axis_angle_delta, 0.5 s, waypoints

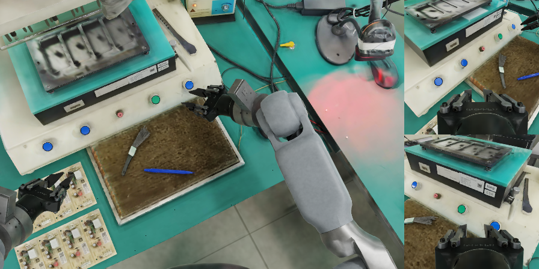R 552 39 100, 45 67 -59, 84 -54 3, 34. L 340 321 143, 65 -24 -72, -35 -94 -1, 23. Camera 88 16 1037, 36 -1 -93, -3 -100 0

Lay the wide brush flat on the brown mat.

right position: 13.8 -2.8 0.5; rotation: 0.31 -0.17 -0.93 22.2; gripper: 4.0
left gripper: 2.3
